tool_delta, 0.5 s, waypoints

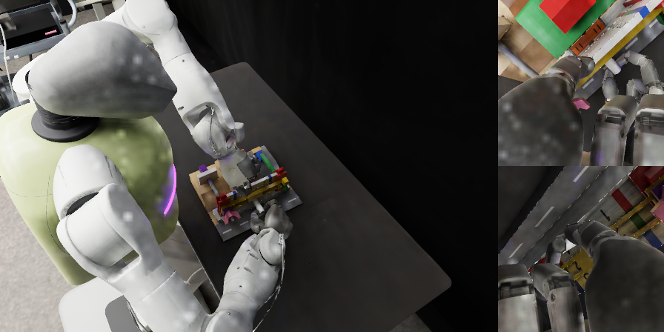R 38 985 573, -34 69 64, -88 2 -48, 14, tips -39 -82 196, -36 -101 195, -20 -74 103, 1 -77 96, 20 -84 87. L -8 876 606, 35 86 38, 53 16 -83, 21, tips -44 78 198, -41 106 197, -20 74 102, 0 76 96, 18 82 86. Camera 1023, 0 80 60, 100 0 0

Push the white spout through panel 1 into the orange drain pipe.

R495500504500500500486 L500500500500500500503t500500500i500500500
